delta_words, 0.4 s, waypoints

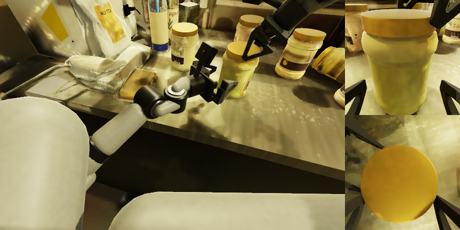R 220 222 453, -37 89 28, 60 -1 80, 86. L 152 296 433, 86 9 50, 50 0 -86, 89. Base. Camera 377, 0 73 68, 100 0 0

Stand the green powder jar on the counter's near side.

R right 0 tipaway 0 close 19 L right 20 away 15 tipnear 1 close 1 B500500500
